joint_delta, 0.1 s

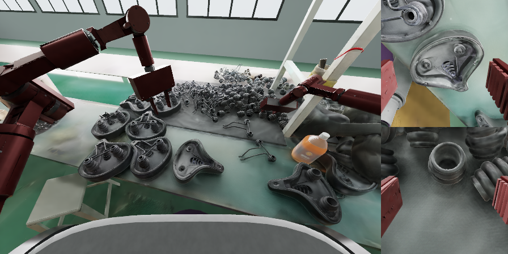R joints 5 47 -18 -67 75 51 46, 730 -523 98, 55 -12 -83, -23 -97 -1, 64. L joints -15 79 -7 -68 -113 100 -108, 518 122 293, -15 -16 -98, 71 -70 0, 62. Base. Camera 60 -1 648, 69 0 -72, 0 -100 0

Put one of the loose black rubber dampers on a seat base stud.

R476563499563453533632494 L500500500500500500500499 B500500500
